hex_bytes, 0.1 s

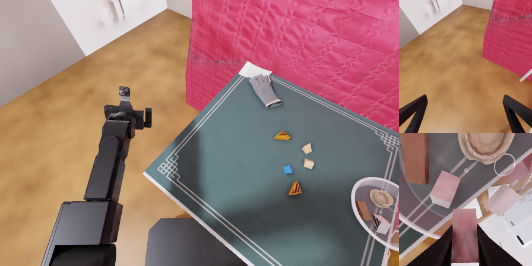R 641 612 0, -1 100 0, 98 1 17, 27. L -237 519 393, -9 54 84, 99 14 1, 99. Base. Camera 667, 0 87 50, 100 -1 0

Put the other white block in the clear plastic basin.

7FB805800800800800D7B800800800800800800027800800800
